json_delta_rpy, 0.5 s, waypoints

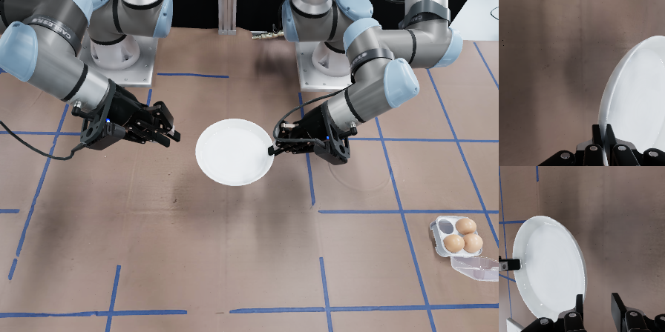R 467 -121 209, 0 64 -77, 1 -77 -64, 30. L 464 112 162, 1 -64 -77, 0 -77 64, 6. Camera 867 3 799, -49 7 -87, 2 100 7

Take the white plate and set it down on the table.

{"right": {"position": {"x": -2.0, "y": 7.5, "z": -2.5}, "rotation": {"roll": 0.7, "pitch": 0.1, "yaw": 0.0}}, "left": {"position": {"x": -1.9, "y": -8.6, "z": 0.0}, "rotation": {"roll": -0.2, "pitch": 0.2, "yaw": -0.1}, "grip": 0.00}}
